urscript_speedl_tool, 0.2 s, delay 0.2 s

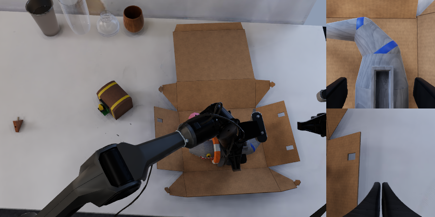R 432 733 325, -2 86 51, 100 -2 6, 1. L 225 806 273, 39 92 3, 6 1 -100, 73. Camera 857, 2 90 44, 100 -2 0

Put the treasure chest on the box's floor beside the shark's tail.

speedl(in_tool([0.002, 0.000, 0.001, 0.01, 0.00, -0.01]), a=5) # right
rq_move(252) # right
speedl(in_tool([0.002, -0.002, -0.001, 0.00, 0.01, 0.03]), a=5) # left
rq_move(64) # left
